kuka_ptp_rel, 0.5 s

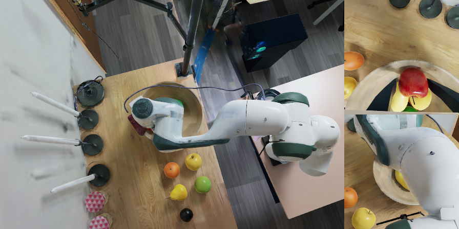R joints -34 31 8 -82 -5 113 2, 624 -325 101, -1 1 -100, 30 -95 -1, 83. Camera 580 -165 1107, -6 -17 -98, -95 32 0

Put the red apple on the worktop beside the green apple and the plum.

PTP_REL {A1 -0.01, A2 0.12, A3 -0.01, A4 0.17, A5 0.16, A6 -0.15, A7 -0.18}
GRIP(69.6)
